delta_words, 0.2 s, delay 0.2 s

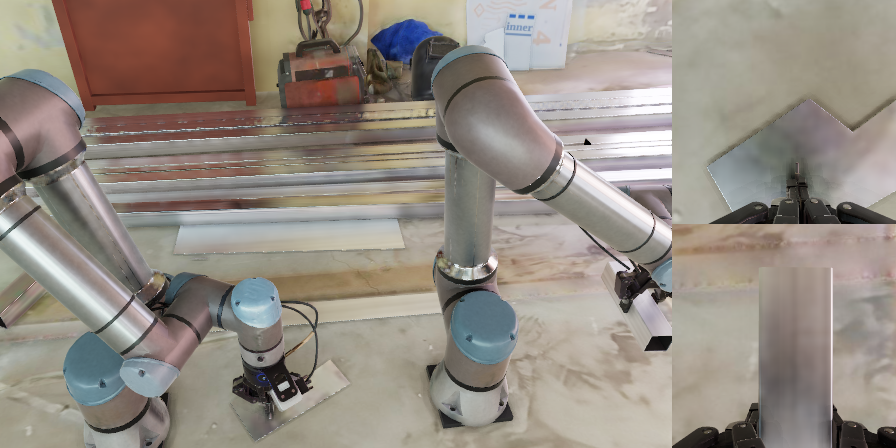R 630 897 805, -1 100 0, 100 1 5, 52. L -128 983 624, 0 100 0, 100 0 8, 3. Camera 1000, 0 64 77, 100 0 0

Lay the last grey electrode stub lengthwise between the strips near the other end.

R right 0 tipaway 0 close 41 L up 7 away 1 close 3
